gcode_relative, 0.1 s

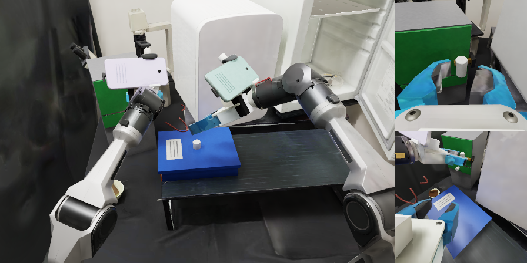R 386 -47 299, 56 58 -59, 72 -70 -1, 52. L 591 113 286, 93 5 -37, 6 -100 1, 42. Camera -219 32 744, 79 -9 -61, -12 -99 -1

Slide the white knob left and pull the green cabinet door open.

T1 G91 G1 X0.0 Y0.0 Z0.0 A0.0 B0.0 C0.0 S52.5
T2 G91 G1 X2.3 Y0.0 Z0.0
